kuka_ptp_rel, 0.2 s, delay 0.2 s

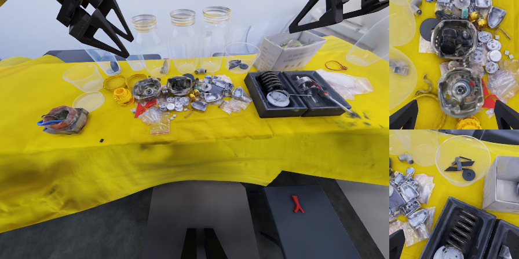R joints -86 61 60 -124 -87 -35 76, 532 -226 194, 59 30 -75, 45 -89 0, 99. L joints 86 -54 -68 96 104 -39 -83, 529 193 158, 9 -51 -85, -99 -12 -3, 74. Torso joints 180. Base. Camera 215 26 281, 50 0 -87, 0 -100 -1

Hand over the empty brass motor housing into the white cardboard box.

L: PTP_REL {A1 0.04, A2 -0.87, A3 -0.56, A4 4.90, A5 -2.50, A6 4.28, A7 0.20}
L: GRIP(49.8)
